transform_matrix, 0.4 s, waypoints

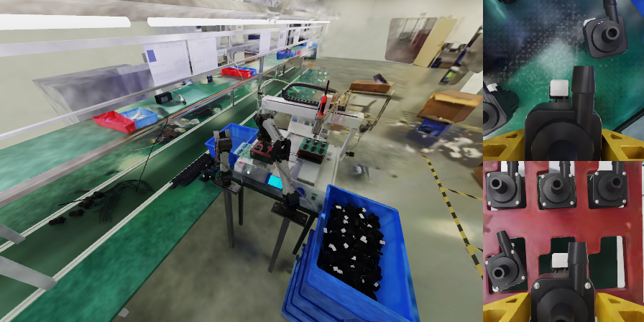R 346 100 375, 43 -3 -90, -1 -100 3, 40. L 175 405 145, 21 28 -94, 79 -61 0, 40. Camera -639 -262 1052, 66 38 -64, 50 -87 0
right matrix: 0.904 -0.011 0.428 0.346 0.001 -1.000 -0.028 0.100 0.428 0.026 -0.904 0.375; gripper: 0.040
left matrix: 0.570 0.794 0.210 0.175 0.743 -0.608 0.281 0.405 0.351 -0.004 -0.936 0.145; gripper: 0.040

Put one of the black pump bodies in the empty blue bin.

right matrix: 0.890 -0.012 0.456 0.349 -0.007 -1.000 -0.014 0.104 0.456 0.009 -0.890 0.380; gripper: 0.028
left matrix: 0.563 0.791 0.240 0.184 0.730 -0.612 0.305 0.413 0.388 0.003 -0.922 0.159; gripper: 0.027
